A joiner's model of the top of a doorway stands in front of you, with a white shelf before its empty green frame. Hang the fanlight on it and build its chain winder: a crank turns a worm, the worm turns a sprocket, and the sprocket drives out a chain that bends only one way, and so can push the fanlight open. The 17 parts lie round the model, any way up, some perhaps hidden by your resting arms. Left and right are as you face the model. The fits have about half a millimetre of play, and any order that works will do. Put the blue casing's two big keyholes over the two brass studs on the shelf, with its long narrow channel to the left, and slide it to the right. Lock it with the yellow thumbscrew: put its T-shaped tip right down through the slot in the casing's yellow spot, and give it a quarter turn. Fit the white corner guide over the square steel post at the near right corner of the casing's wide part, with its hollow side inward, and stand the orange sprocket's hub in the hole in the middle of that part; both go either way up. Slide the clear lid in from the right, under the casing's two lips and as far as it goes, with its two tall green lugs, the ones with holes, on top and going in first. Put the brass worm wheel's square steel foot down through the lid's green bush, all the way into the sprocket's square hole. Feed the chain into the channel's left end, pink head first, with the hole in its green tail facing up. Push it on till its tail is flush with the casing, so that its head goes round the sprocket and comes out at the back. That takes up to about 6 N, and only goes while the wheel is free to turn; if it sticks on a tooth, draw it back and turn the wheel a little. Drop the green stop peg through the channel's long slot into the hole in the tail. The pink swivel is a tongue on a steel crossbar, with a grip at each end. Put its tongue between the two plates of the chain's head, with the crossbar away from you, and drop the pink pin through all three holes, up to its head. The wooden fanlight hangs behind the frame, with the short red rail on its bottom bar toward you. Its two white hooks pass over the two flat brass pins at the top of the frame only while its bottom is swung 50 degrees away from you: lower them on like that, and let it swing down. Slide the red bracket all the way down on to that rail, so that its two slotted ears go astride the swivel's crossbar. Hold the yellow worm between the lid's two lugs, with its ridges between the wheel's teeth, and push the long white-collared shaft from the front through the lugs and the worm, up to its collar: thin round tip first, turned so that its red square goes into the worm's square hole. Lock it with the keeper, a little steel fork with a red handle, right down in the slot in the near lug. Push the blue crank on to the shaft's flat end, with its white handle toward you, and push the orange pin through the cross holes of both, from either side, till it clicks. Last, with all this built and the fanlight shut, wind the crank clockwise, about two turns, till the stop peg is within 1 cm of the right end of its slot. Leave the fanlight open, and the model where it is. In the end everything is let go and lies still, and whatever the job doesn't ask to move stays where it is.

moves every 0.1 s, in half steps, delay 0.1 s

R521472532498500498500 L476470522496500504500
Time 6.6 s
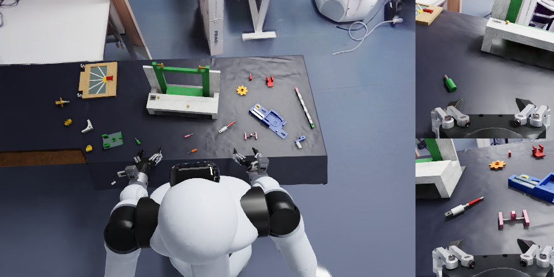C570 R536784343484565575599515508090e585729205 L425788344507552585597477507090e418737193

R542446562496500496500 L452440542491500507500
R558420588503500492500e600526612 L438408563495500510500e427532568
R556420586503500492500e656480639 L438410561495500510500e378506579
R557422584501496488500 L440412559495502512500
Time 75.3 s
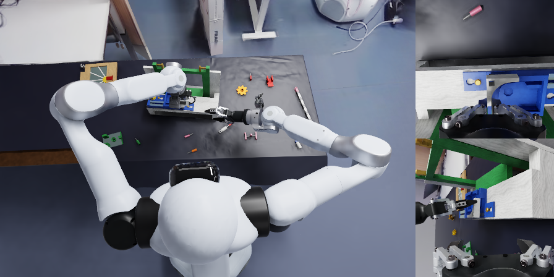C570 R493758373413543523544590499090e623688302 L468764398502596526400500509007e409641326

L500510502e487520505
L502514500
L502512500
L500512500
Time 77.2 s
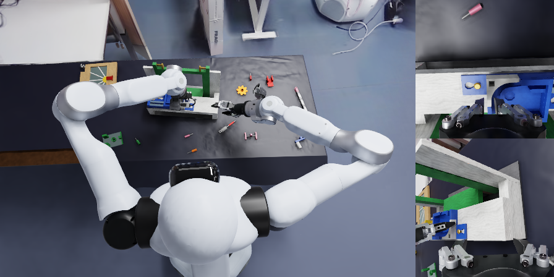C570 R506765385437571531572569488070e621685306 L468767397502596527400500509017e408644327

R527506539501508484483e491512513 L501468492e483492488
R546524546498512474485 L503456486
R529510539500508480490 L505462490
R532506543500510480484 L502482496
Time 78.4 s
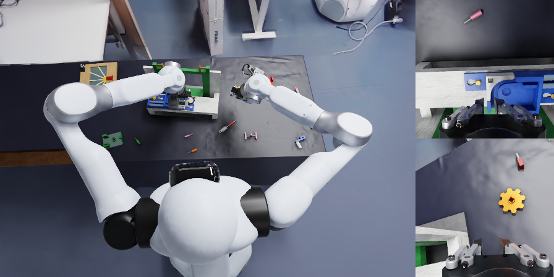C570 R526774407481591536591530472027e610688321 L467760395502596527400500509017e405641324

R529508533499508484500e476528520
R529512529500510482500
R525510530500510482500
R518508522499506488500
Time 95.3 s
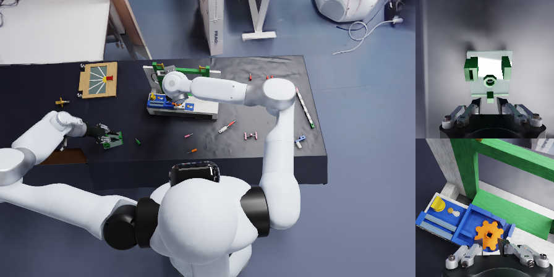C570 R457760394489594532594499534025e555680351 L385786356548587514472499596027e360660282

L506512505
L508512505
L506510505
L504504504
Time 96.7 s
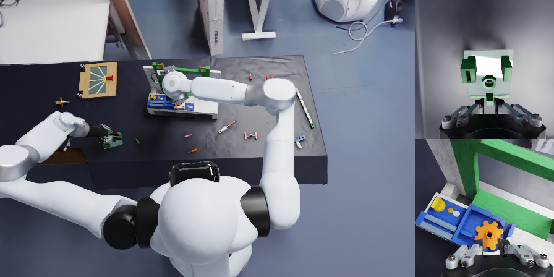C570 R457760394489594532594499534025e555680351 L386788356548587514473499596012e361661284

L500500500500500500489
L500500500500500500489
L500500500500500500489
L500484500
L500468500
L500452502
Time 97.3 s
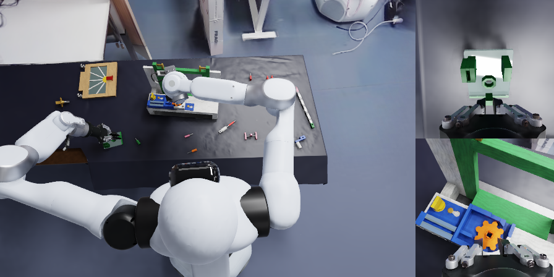C570 R457760394489594532594499534025e555680351 L386786356548587514472500596012e360660283

L502444500
L502464500
L502486500
L501502494
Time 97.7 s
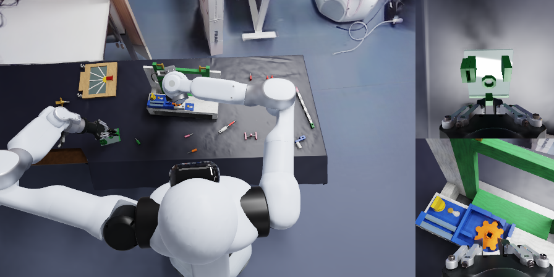C570 R457760394489594532594499534025e555680351 L386778357548587515472499596012e360657279

hold
hold
hold
hold
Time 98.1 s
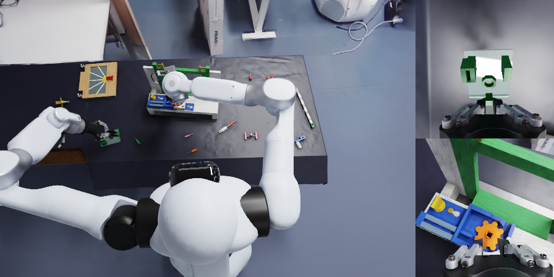C570 R457760394489594532594499534025e556680351 L386778356548587514473499596012e360657278

hold
R511496493506494503500 L519478508
R519494486514488503500 L539458516500504500490
R524494480514484503500 L554446523502508500490
R512498481508488503500 L539462518502506500490
R518496484510488503500 L543468518500506500490
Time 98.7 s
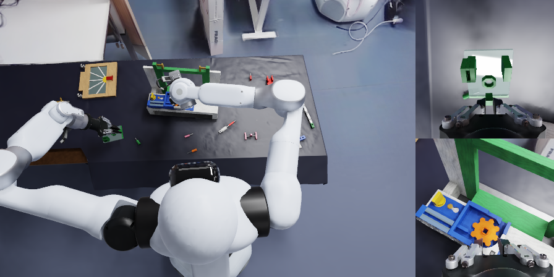C570 R461759392484591539591498542025e565680349 L393771359548587513476499597012e361654279

R522494480514486505500 L550466521500506500490
R531496473514484505500 L564456530502508500490
R518498478508488503500e535482489 L542470520
R520498478508490501500e533480487 L545476518500506498490
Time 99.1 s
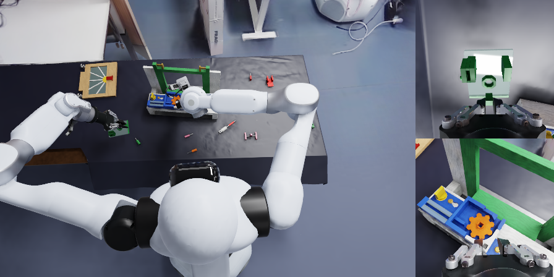C570 R465758389477587544587498549025e573680347 L402765363548587511478499598012e363650282

R526490480514488501500 L556474521500506500490
R533494471516486503500 L568470528500508500490
R520496476510490503500 L547480518500506500490
R522500476508490503500 L545486518500506500490
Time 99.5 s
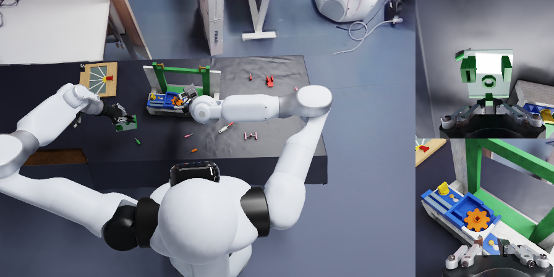C570 R471756385472582551583494556025e584678342 L413759368548587509483499599012e367646288

R526492478514486503500 L558486521500506500490
R535496471516486501500e553490469 L572478529500508500490
R520498476510490501500e532488481 L547486516e525482530
R522496476510490501500 L547492518500504500490
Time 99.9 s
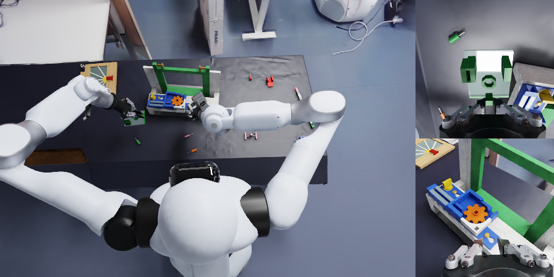C570 R476755382466576555578490561025e592678338 L422757371548587507486500599012e371644293

R528490478516490503500 L554492523500504500490
R533494471516488501500 L570488529500508500490
R520500476508490501500 L546492520
R520500480510492501500 L546494520500504500490
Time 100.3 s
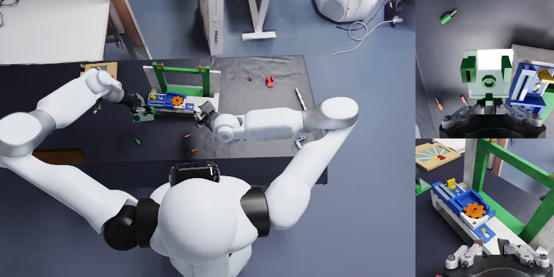C570 R482753377460569560573485566025e601677331 L434755376548587505490500600012e377642301

R526494480516490501500 L558496525500504498490
R529498471516488501500 L573492531500508498490
R518500480508492501500 L546496522
R516502481508492501500 L546498522500504500490
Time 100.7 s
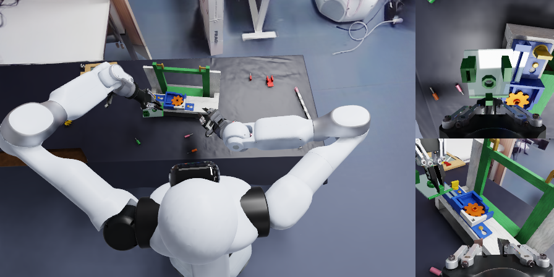C570 R486752375455562564569479569025e608678324 L444754380549587503494500600012e382641307

R519494486516490501500 L556502525500504500490
R526500478518490500500 L574500529500508500490
R518502484510494499500 L548500521e537496532
R507506489 L546502520500504498490
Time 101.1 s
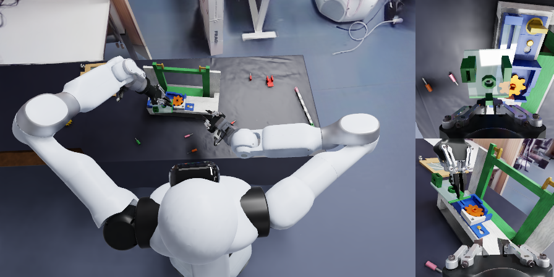C570 R490751371451555567565471571025e613679318 L456754384549587501498500600012e391642315

L554506527502506500490
L571506531500508500490
L550502521
L544506520500504498490
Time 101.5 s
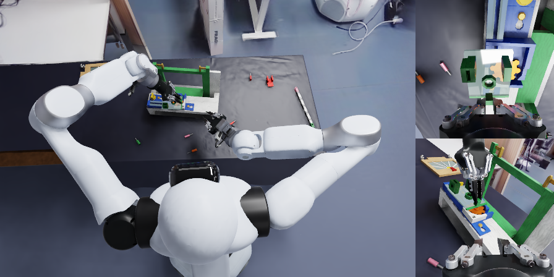C570 R490751371451555567565471571025e614679317 L465755388548587499501500600012e398643321

L546510522500506498490
L554510519500508498490
L543506518
L535504515500504498490
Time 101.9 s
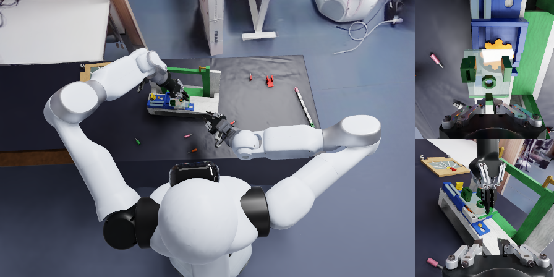C570 R490751371451555567565471571025e614679317 L474756392549587497505500600012e404646326

L521502510
L513508507
L510514503
L510518501
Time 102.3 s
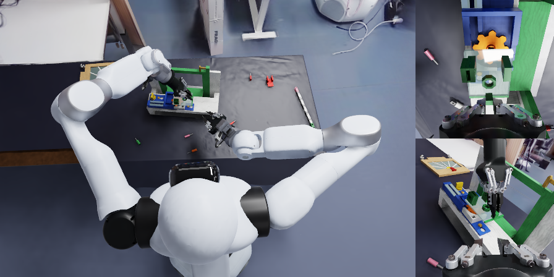C570 R490751371451555567565471571025e614679317 L477758394549587497506500600012e407647328

L510516503
L510514503
L508514503
L508512503
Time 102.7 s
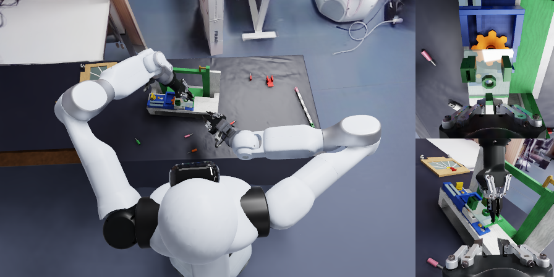C570 R490751371451555567565471571025e614679317 L478761394549587497506500600012e408649329

L506506503
L506502503
L504500502
L504500500
L504500500
L504500500
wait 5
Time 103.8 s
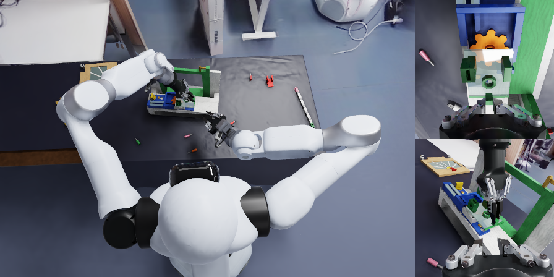C570 R490751371451555567565471571025e614679317 L479762394549587497507500600012e408650330

L502500500500502502490
L502500502
L500502502
L498506500
L498506500
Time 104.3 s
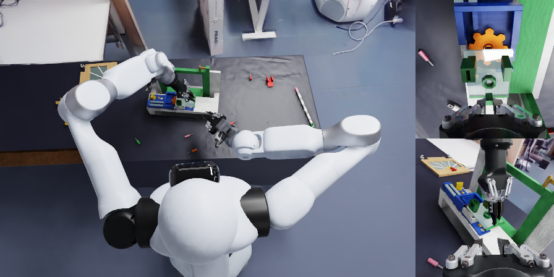C570 R490751371451555567565471571025e614679317 L479762394549587496507500600012e409650330

L498506500
L498506500e490510499
L498504500e488512499
hold
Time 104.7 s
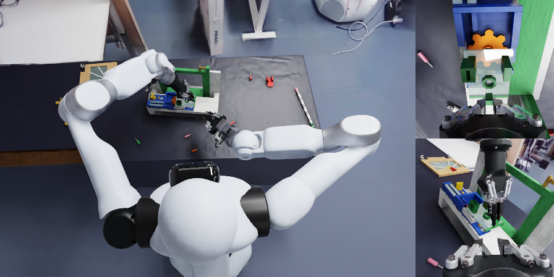C570 R490751371451555567565471571025e614679317 L479763395549587496508500600012e408652330

hold
hold
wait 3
L498502498502502500490
L492502499
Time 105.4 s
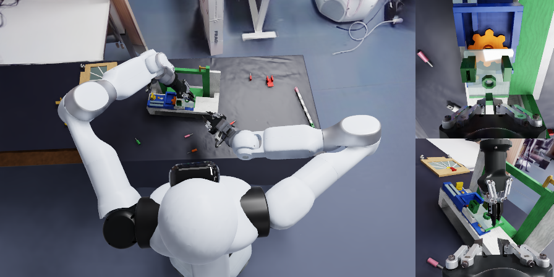C570 R490751371451555567565471571025e614679317 L479763395549587496508500600012e407652330

L486500499
L488500499
L486500501
L484500501
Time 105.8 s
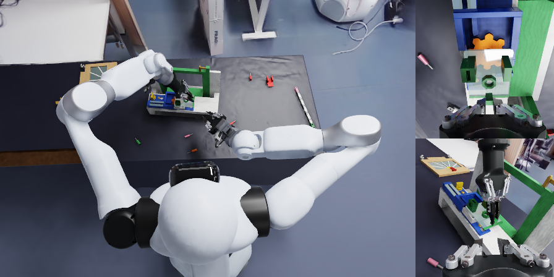C570 R490751371451555567565471571025e614679317 L478763395549587497508499600012e406652330

L484502501
L484502503
L482500502
L484500503
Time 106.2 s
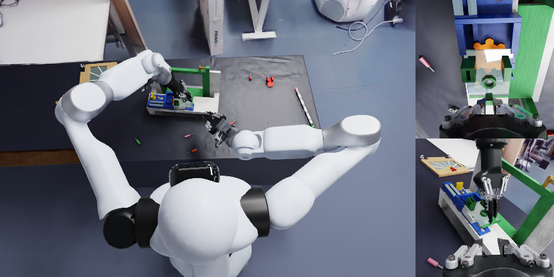C570 R490751371451555567565471571025e614679317 L475763394549587496508499600012e405652329

L484502503
L482502502
L484500503
L484500503
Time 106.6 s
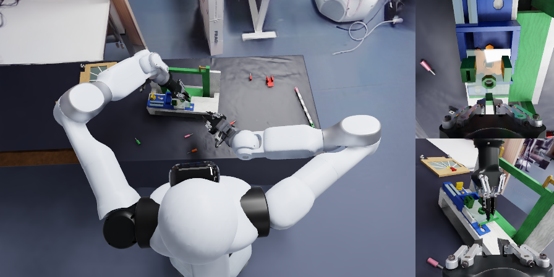C570 R490751371451555567565471571025e614679317 L473763395549587496508499600012e404652329

L482502502
L484502503
L484500503
L482500502
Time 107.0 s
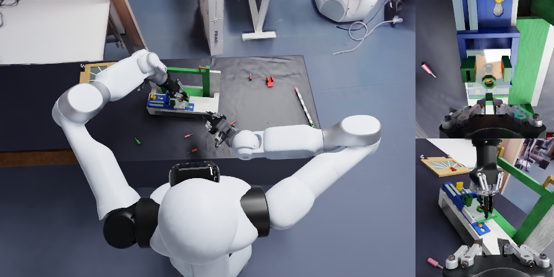C570 R490751371451555567565471571025e614679317 L471763395549587496508500600012e403653329

L482500502
L484502503
L482502502
L484500503
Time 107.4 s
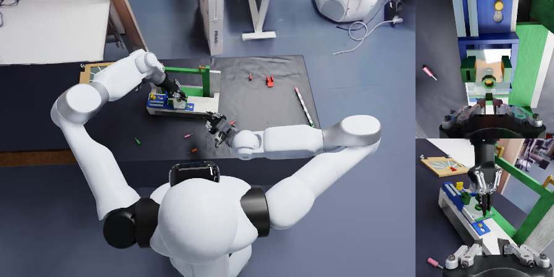C570 R490751371451555567565471571025e614679317 L469763395549587496508499600012e403653328

L486500503
L488502503
L488502503
L488502503
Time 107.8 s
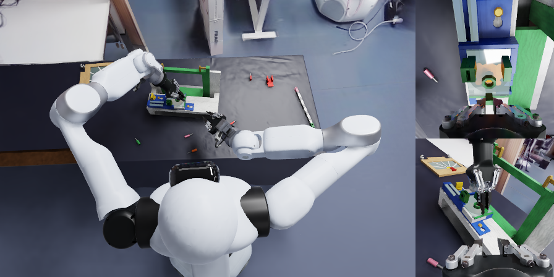C570 R490751371451555567565471571025e614679317 L467763395549587496508500600012e402653328

L492502501
L494502501
L494500501
L494500501
L496502502
L496502502
L496500502
hold
L496500502500500502514
L496500502500500502510
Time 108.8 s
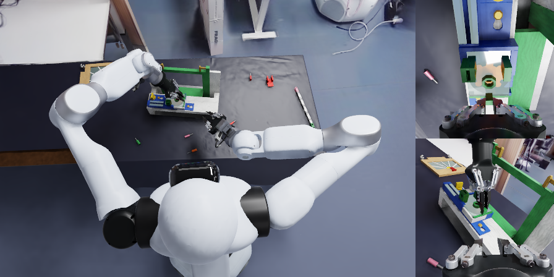C570 R490751371451555567565471571025e614679317 L466763395549587496508499600012e402653328

L498500500500498500508
L508496499
L508496499
L506496501
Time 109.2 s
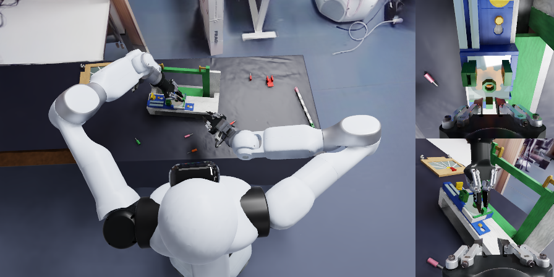C570 R490751371451555567565471571025e614679317 L465764396548587497508499600021e401652327

L488470501
L470442503
L453444508498482504500
L447464507493468507500
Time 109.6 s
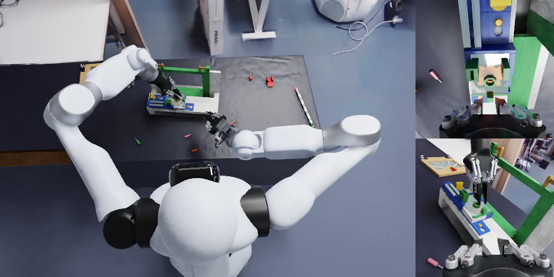C570 R490751371451555567565471571025e614679317 L462757396548588497505500600021e399649325

L446480497489466507500
L446484499491464505500
L442486499493464505500
L440486496491464505500
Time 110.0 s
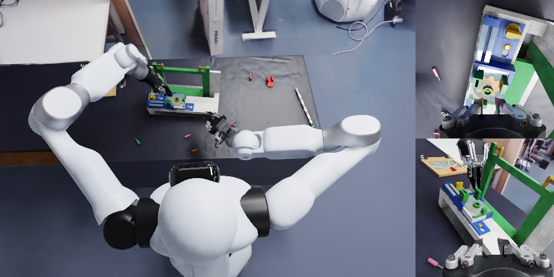C570 R490751371451555567565471571025e614679317 L450751397543590504476507597021e394644319

L440486498491464505500e480476472
L438486498493464505500e483476470
L432488498493462505500
L432490498494462503500
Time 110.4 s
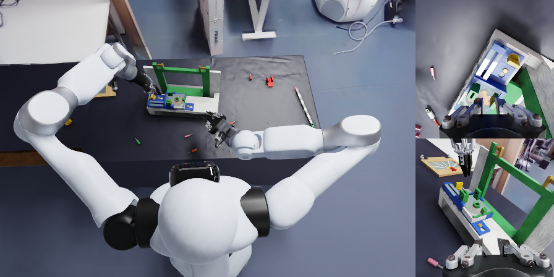C570 R490751371451555567565471571025e614679317 L439749397539592510454510588021e389640313

L430492498496464502500
L430492498496464502500
L428494497494462501500e490480473
L428494499496462502500e498474478
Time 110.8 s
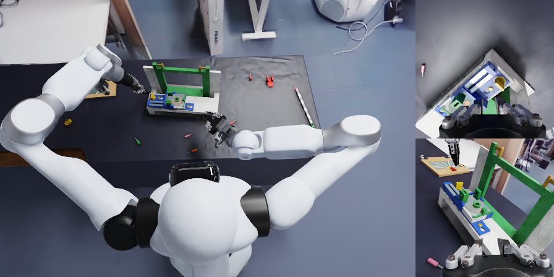C570 R490751371451555567565471571025e614679317 L425747397534593516432513572021e384638307

L448498497498478504500
L452500496498478502500
L438500496496468500500
L452500498498478500500e513478493
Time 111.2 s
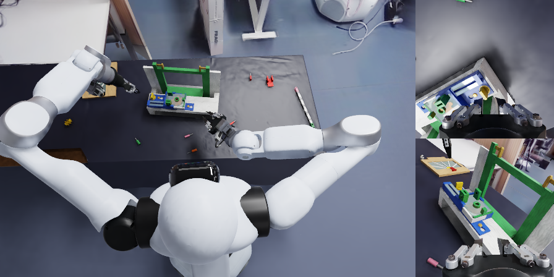C570 R490751371451555567565471571025e614679317 L414746398529593521418513556021e383635303

L452498500500478500505e520470498
L432498500498470502505
L444504495498478502500
L448502497498478500500e510486497
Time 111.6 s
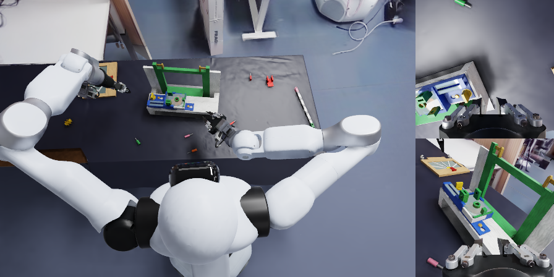C570 R490751371451555567565471571025e614679317 L404745398526593525410514540025e384632301

L438498500498468498500e514480497
L440502498500476502500
L442504497500478500500
L436504500500470498500e506492499
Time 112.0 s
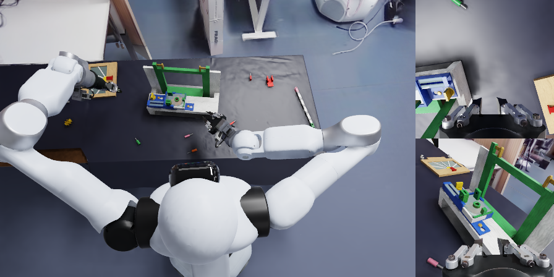C570 R490751371451555567565471571025e614679317 L394745398522593529404516524025e385630300

L444504499500476500500e519486508
L442504499500478502500
L432504500500470498500
L444506497500476498500
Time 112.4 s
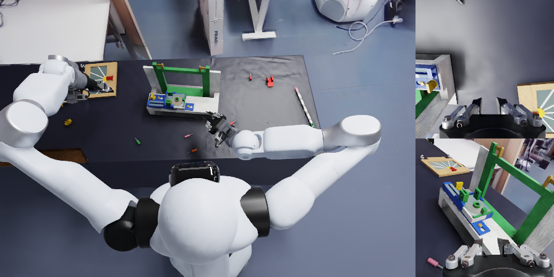C570 R490751371451555567565471571025e614679317 L383746399518593533402517505025e386628300

L446506497500476498500e509496507
L436506500502470496500e513496511
L440508496500478500500
L440514494500476498505
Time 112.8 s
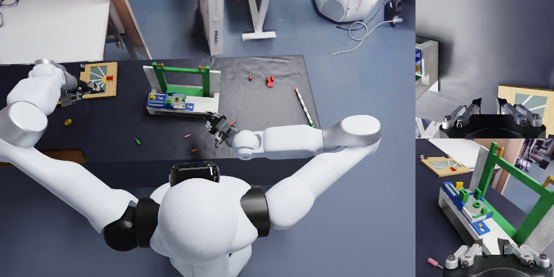C570 R490751371451555567565471571025e614679317 L372746399514592537403520487025e385629300

L432512498503468494505
L444512493500476496500e501506508
L446514495500478496500e505506513
L434514500502472496500
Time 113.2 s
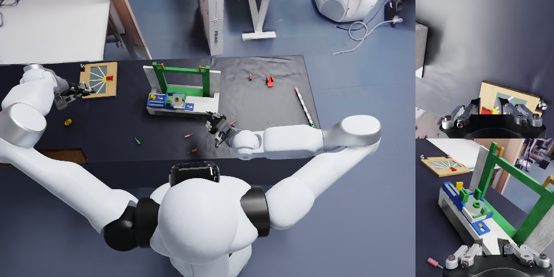C570 R490751371451555567565471571025e614679317 L361748399511591540408525470029e384631300

L442514493500478498500
L446516493502476496500
L436516500505468494500
L448518493502478496500e493516505
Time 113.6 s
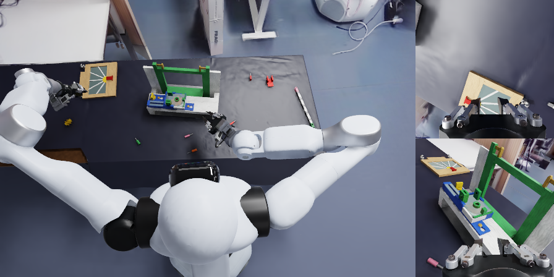C570 R490751371451555567565471571025e614679317 L348750400505589545418529451029e382634301

L448516495502478496500
L436518498505470494500
L448518495502478496500
L450522493503478494500
